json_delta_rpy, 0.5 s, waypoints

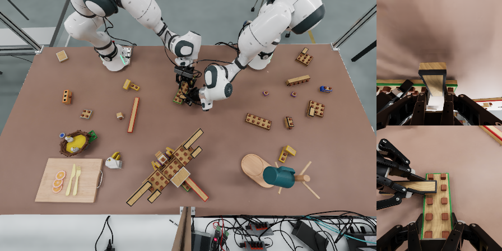R 223 -18 16, 47 -21 -86, -40 -92 0, 64. L 301 -8 37, -29 -64 -71, 91 -41 0, 32. Camera 827 28 939, -34 -2 -94, 0 100 -2

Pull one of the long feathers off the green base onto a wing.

{"right": {"position": {"x": -8.1, "y": -12.1, "z": -26.1}, "rotation": {"roll": -0.5, "pitch": 1.9, "yaw": -0.5}, "grip": 0.26}, "left": {"position": {"x": 3.1, "y": 6.4, "z": 7.6}, "rotation": {"roll": -3.3, "pitch": 1.4, "yaw": 0.6}, "grip": 0.00}}
